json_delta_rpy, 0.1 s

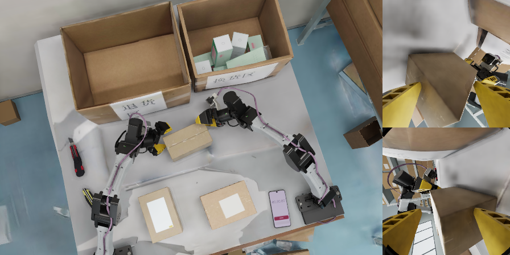R 457 -63 119, 4 92 -38, 0 -38 -92, 94. L 437 106 99, 1 -81 -59, 56 -48 68, 94. Camera 175 63 1568, 18 -5 -98, -27 -96 0

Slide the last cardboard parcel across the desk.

{"right": {"position": {"x": -1.4, "y": -9.6, "z": 3.5}, "rotation": {"roll": 0.6, "pitch": -1.6, "yaw": 0.8}}, "left": {"position": {"x": -2.7, "y": -10.7, "z": 7.2}, "rotation": {"roll": -0.3, "pitch": -2.0, "yaw": 0.9}}}
